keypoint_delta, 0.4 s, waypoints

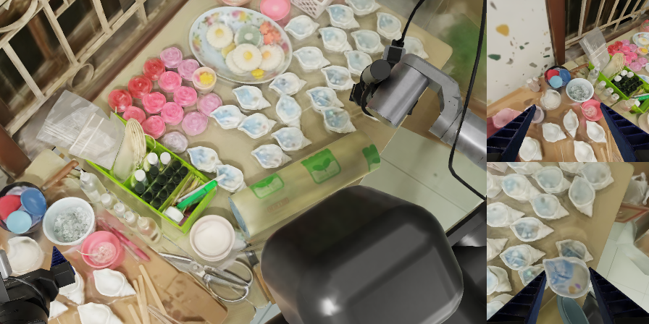R 291 1203 587, 6 90 43, 97 5 -23, 64. L -379 1047 206, -25 60 76, 94 -3 33, 103. Camera 1302, 0 94 35, 100 0 0

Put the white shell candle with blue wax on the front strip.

R566511556516502496485500503
